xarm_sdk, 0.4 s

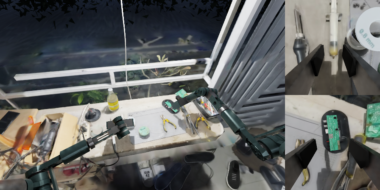R 742 -240 74, 41 25 -88, 52 -85 0, 64. L 592 135 31, 42 6 -91, 15 -99 0, 35. Base. Camera 107 1 820, 71 0 -71, 0 -100 0
right.set_servo_cartesian([741.5, -240.4, 74.1, -179.9, -28.4, 31.2])
right.set_gripper_position(681)
left.set_servo_cartesian([591.6, 135.5, 30.6, 179.9, -25.1, 8.4])
left.set_gripper_position(368)
base.move(0.0, 0.0, 0.0)

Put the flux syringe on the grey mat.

right.set_servo_cartesian([741.6, -240.3, 74.2, -179.8, -28.4, 31.2])
right.set_gripper_position(689)
left.set_servo_cartesian([597.5, 137.1, 18.6, 180.0, -25.1, 8.4])
left.set_gripper_position(144)
